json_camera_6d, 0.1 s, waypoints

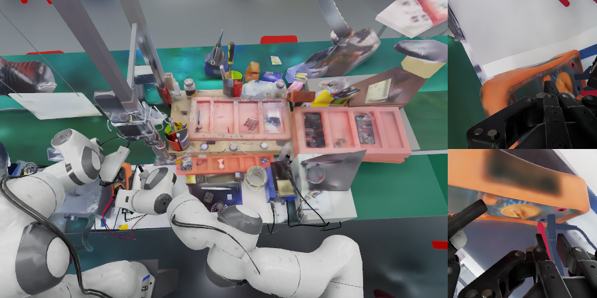R -455 214 1081, -74 9 67, 38 88 30, 21. L -441 126 1073, 17 48 86, -33 85 -41, 0. Camera 1141, -1 -39 -92
{"right": {"position": [-0.455, 0.214, 1.081], "rotation": [0.564, -0.473, 0.677, 0.376, 0.877, 0.300], "gripper": 0.021}, "left": {"position": [-0.441, 0.126, 1.073], "rotation": [0.928, 0.217, -0.301, -0.331, 0.851, -0.408], "gripper": 0.000}}

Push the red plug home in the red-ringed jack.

{"right": {"position": [-0.444, 0.218, 1.066], "rotation": [0.568, -0.462, 0.682, 0.374, 0.882, 0.286], "gripper": 0.022}, "left": {"position": [-0.439, 0.139, 1.094], "rotation": [0.928, 0.221, -0.299, -0.333, 0.852, -0.404], "gripper": 0.000}}
